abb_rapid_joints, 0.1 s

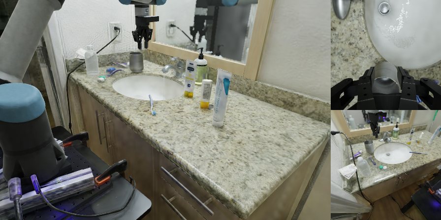R joints -165 -50 56 -98 -89 103, 707 335 163, 3 3 -100, -100 -4 -3, 38. Camera -92 -575 379, 66 60 -46, 68 -73 2
MoveAbsJ [-164.9,-50.1,56.2,-97.9,-88.7,102.9], vmax, fine, tool0;
g_MoveTo 38.2;

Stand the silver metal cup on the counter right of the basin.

MoveAbsJ [-158.4,-46.1,51.2,-91.9,-88.8,111.6], vmax, fine, tool0;
g_MoveTo 38.1;
